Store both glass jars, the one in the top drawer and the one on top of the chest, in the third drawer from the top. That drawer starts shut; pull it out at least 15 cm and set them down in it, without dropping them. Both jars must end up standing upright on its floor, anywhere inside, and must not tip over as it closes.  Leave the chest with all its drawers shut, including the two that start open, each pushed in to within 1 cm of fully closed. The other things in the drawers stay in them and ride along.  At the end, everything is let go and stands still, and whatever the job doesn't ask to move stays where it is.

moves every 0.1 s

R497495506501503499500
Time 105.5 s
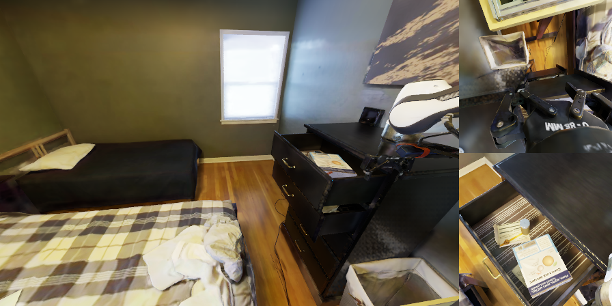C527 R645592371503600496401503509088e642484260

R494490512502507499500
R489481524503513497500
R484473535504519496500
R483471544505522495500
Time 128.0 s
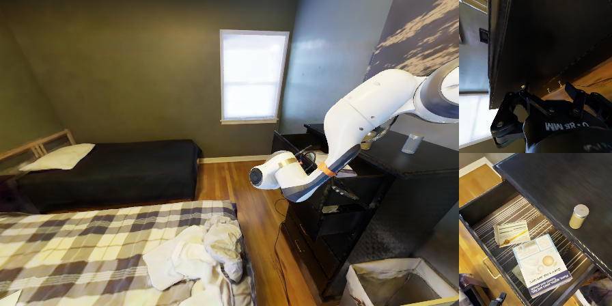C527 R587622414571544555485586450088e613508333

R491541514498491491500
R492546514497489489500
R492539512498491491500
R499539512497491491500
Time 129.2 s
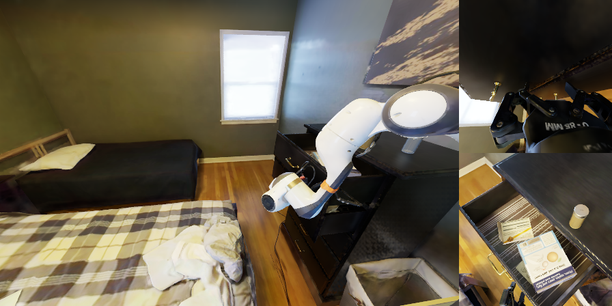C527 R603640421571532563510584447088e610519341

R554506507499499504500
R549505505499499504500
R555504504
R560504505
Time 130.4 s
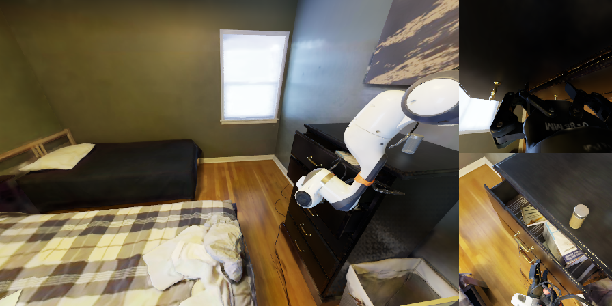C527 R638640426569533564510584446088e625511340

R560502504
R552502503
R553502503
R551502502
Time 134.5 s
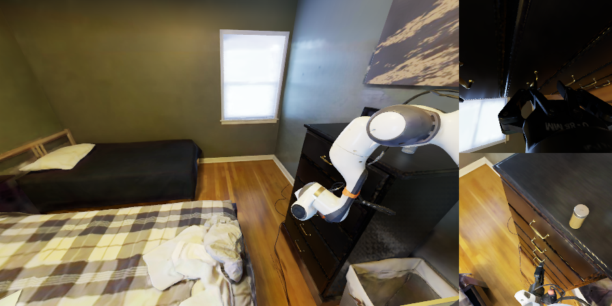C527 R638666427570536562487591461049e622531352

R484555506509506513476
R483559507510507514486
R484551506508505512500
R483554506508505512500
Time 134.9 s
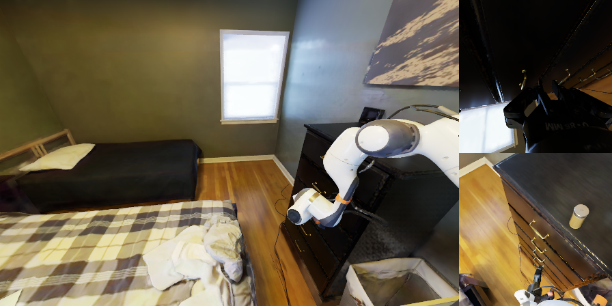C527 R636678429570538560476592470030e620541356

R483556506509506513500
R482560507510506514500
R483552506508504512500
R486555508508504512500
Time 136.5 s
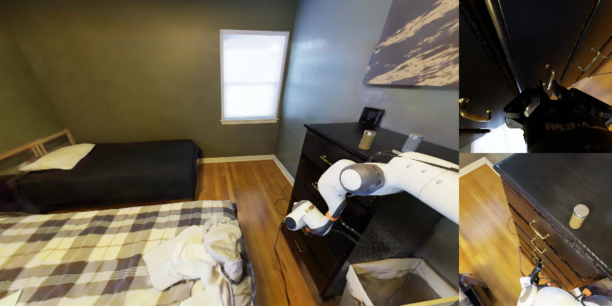C527 R645712445570540559453588496030e625579359

R505527510497497503500
R502526509497497503500
R502524508497497503500
R502524507497497503500
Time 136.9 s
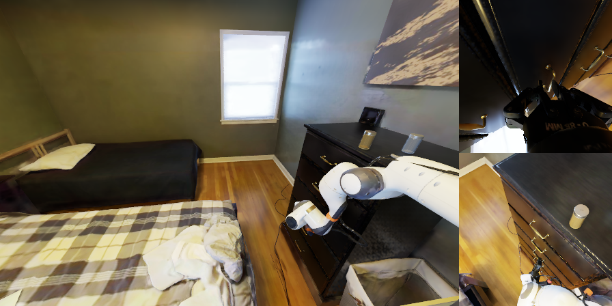C527 R647714448570540559453588497030e626582358

R502523506497497503500
R502523505497497503500
R502522504497497503500
R503522503497497502500
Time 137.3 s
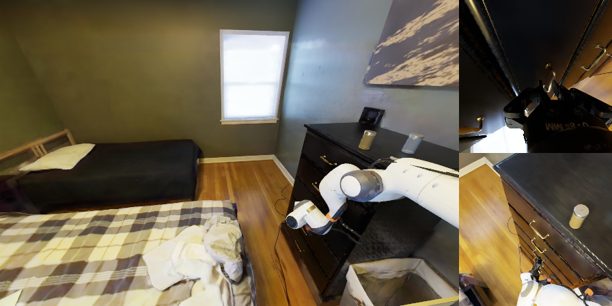C527 R648715450570540559452588497030e627584358

R505522502497498502500
R505521500497498502500
R505521499497498502500
R500500500500500500500
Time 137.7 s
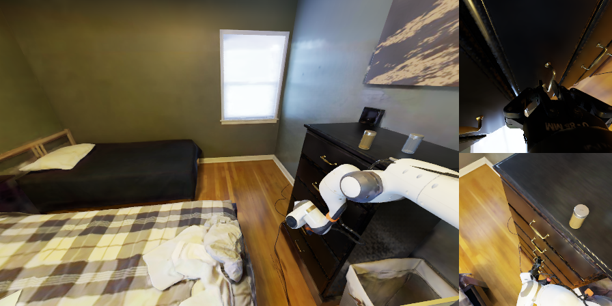C527 R647715450570540560452588497030e627585358

hold
hold
R499503497
R498506495
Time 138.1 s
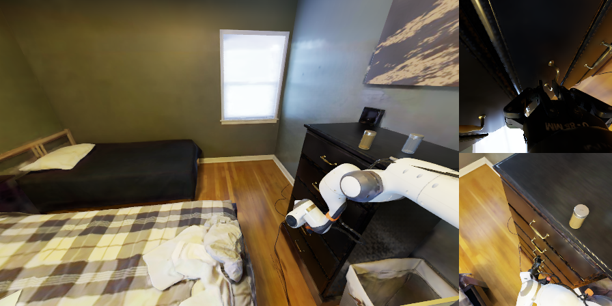C527 R648713451570539560453588498030e627584358

R498507495
R498506495
R498506496
R498505498
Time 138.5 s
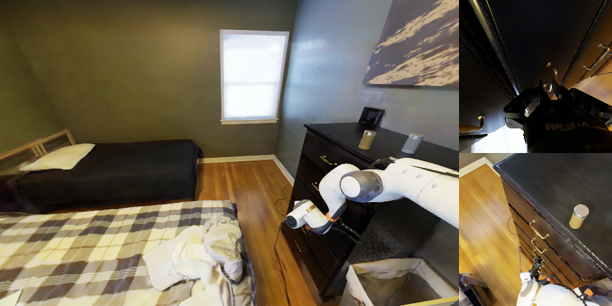C527 R648714450570539560453588497030e627584358

R499504499
R499503500
hold
hold
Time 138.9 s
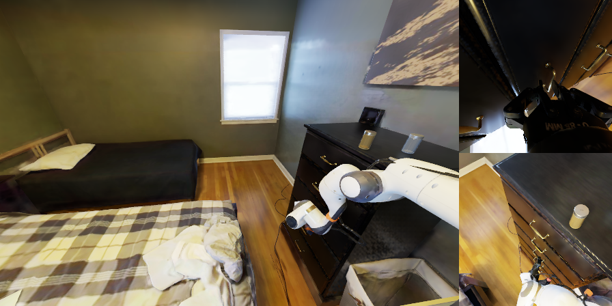C527 R647715450570540560453588496030e627585358

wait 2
R498504501
R497508501499500501500
R496508501
R499509502
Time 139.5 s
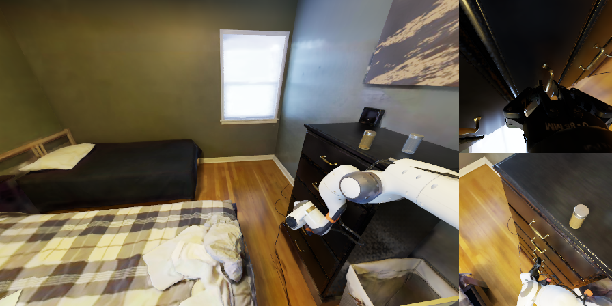C527 R647716449569541559452587496030e627585357

R502508503499499501500
R504508503
R506506504
R507505504
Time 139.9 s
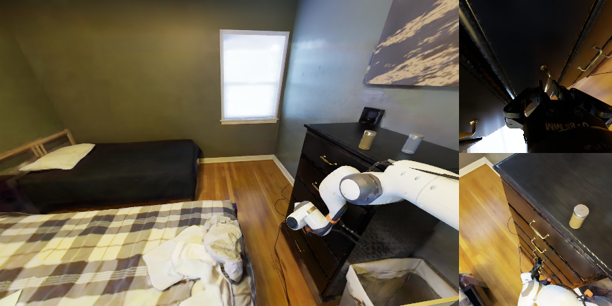C527 R648718449568542560451587495030e627587357

R506505504499499501500
R505505504
R504504503
R504502503
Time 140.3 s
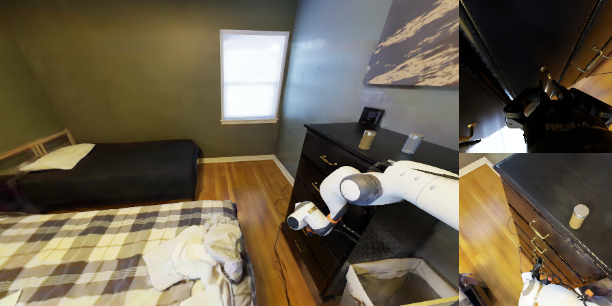C527 R648719450568543560451587494030e627587357

R503502503
R502502503
R502502503
R502502503
R501501503
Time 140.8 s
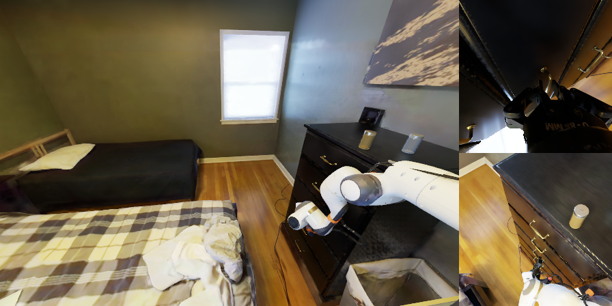C527 R649719450568543560450587494030e628587357

R500501502
hold
R498500500
R498500500
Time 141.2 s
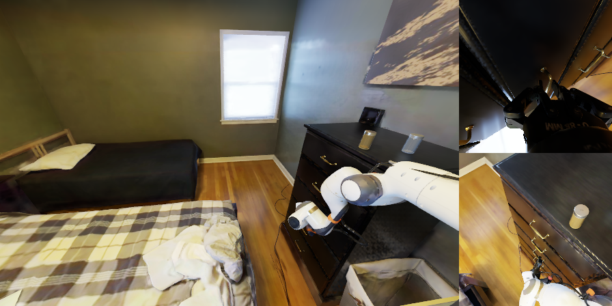C527 R649719450567543560450586494030e628588357

hold
hold
hold
hold
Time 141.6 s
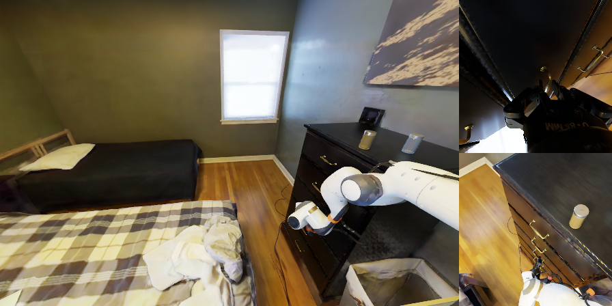C527 R649719451567543560450586493030e628588357

R501500499500500499470
R500500499500500499470
R500499499500500500474
R500499500500500500484
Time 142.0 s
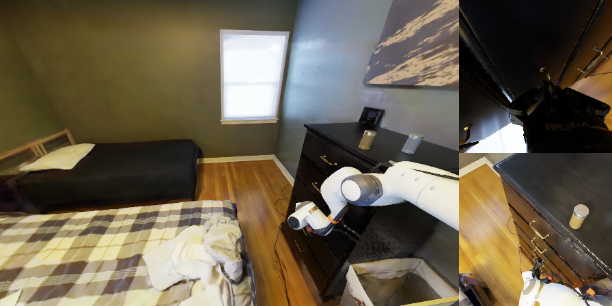C527 R649720450567544560450586493009e628588357

R500498500500500499491
R500498500500500499491
R500498500500500499491
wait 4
R491498499500500501491
R482498498500500502491
R467498496500500504491
R453499494500500506491
R447499493500500507491
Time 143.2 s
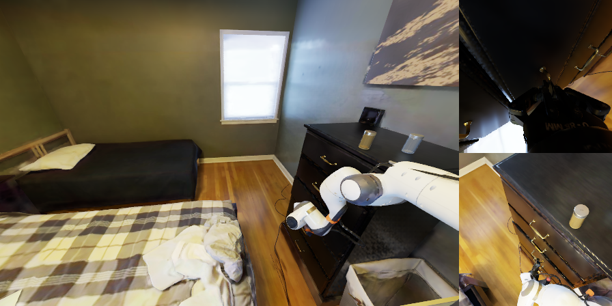C527 R645720450567544560449586493009e627588357

R440499492499500508491
R437499492499500510491
R438499492499500510491
R438499492499500510491
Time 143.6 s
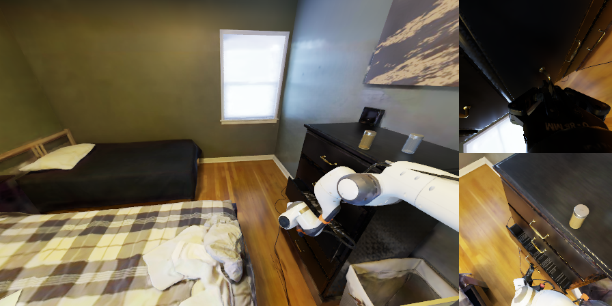C527 R630720448564548559444583493009e623587356

R439499492499500510491
R441499492499500510491
R440499492498500510491
R439499492498500510491
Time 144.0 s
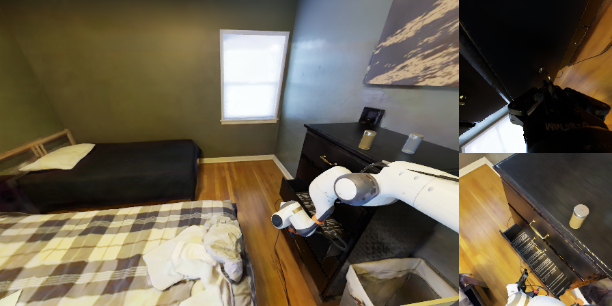C527 R617720446561553559439579492009e619587355

R441499492498500510491
R444499492499500509491
R449499493499500508491e477498492
R456499494499501507491e478499492
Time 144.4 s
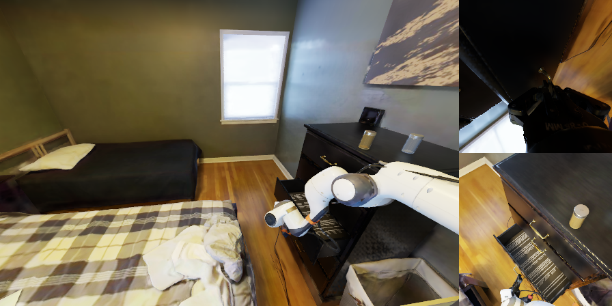C527 R604720444557558558434575491009e615587354

R461499495499501507491
R469499496500500505491
R473499496500500505491
R476499497500500504491
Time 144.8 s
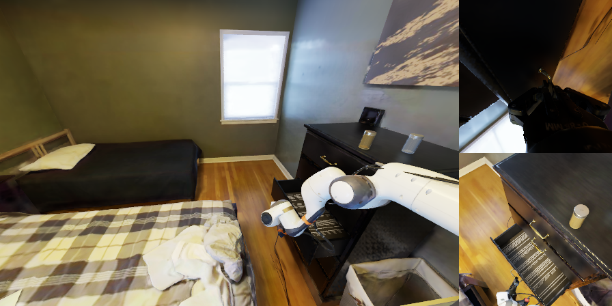C527 R599720444556559558432573491009e612587353

R477499497500500504491
R476499496500500505491
R475499496500500505491
R475499496500500505491
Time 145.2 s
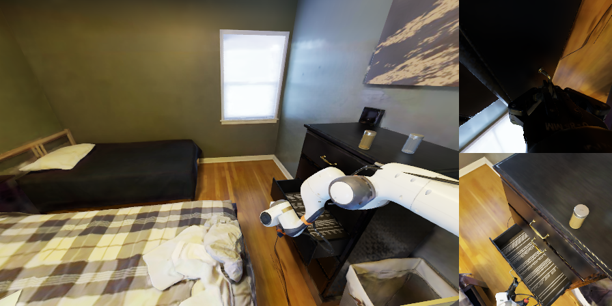C527 R597720443555560558432573490009e611587352

R475499496500500505491
R476499496500500505491e486498494
R478499497500500504491e486498494
R479499497500500504491
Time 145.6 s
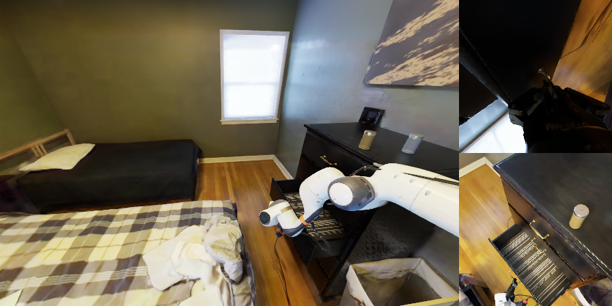C527 R595720443555561557431572491009e610587352

R481499497500500504491
R483499497500500503491
R485499498500500503491
R485499498500500503491
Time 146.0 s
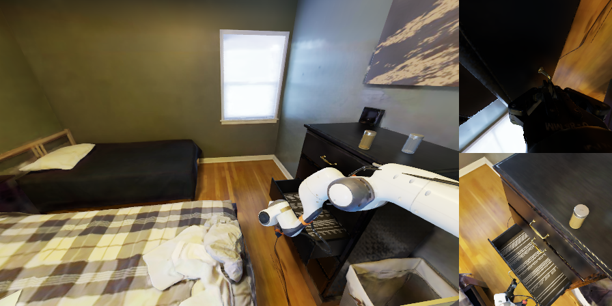C527 R594720443555561557431571491009e610587351

R485499498500500503491
R485499498500499503491
R493500500501499503520
R500500502501499503520
R495494496501499503519
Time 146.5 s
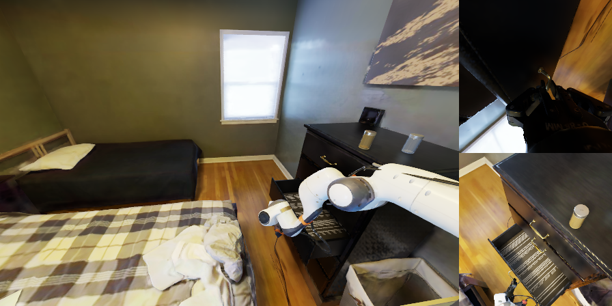C527 R595720443555561557431571490024e610587352

R490487490501500503510
R483470477501500503500
R479455467501500503500
R491438460501501503500
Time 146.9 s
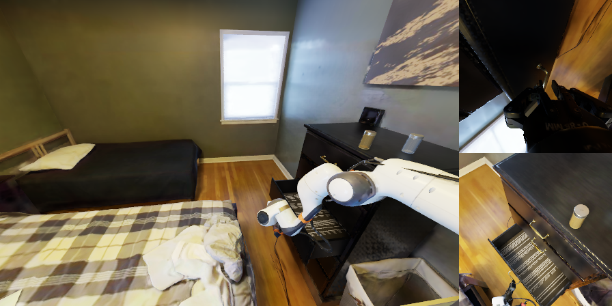C527 R589715440553562558430571489029e608579352

R506426457
R515440464500503502540e495414501
R525437464500503502540e501411497
R532434463500504502540
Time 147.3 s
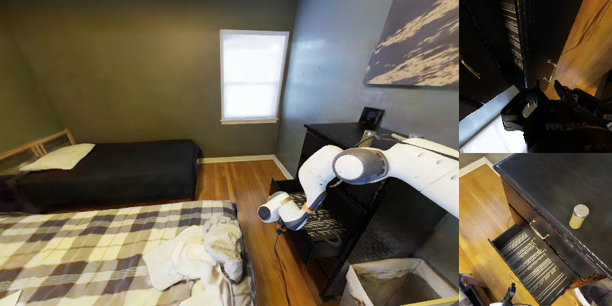C527 R589698433553561559431571488047e607559353

R535428462500504503540
R528443468500504503536
R529439468499504504527
R530435468499504505517
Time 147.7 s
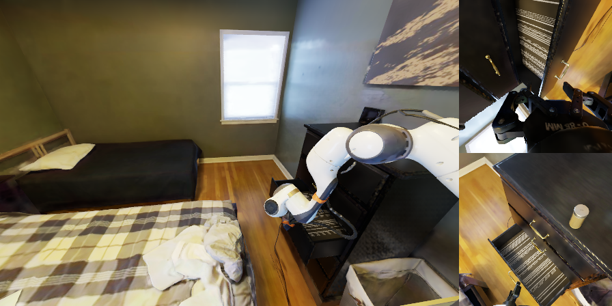C527 R595681428553560559432572488084e609540351

R532429468498504506508
R532422469497504507500
R526440473498504507500
R525438474497504507500
